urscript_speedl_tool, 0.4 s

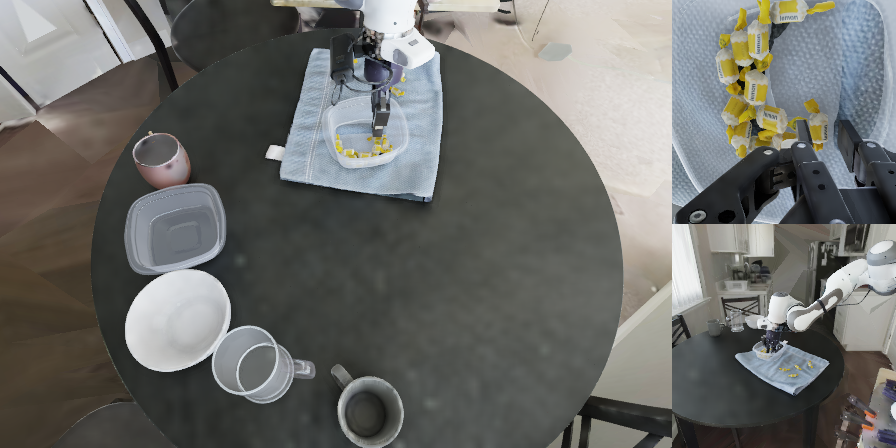R 90 637 558, -1 97 -25, 0 25 97, 27. Camera 676, 0 89 45, 100 0 0

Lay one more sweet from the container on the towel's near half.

speedl(in_tool([0.001, -0.001, 0.001, 0.00, 0.00, 0.01]), a=5)
rq_move(179)
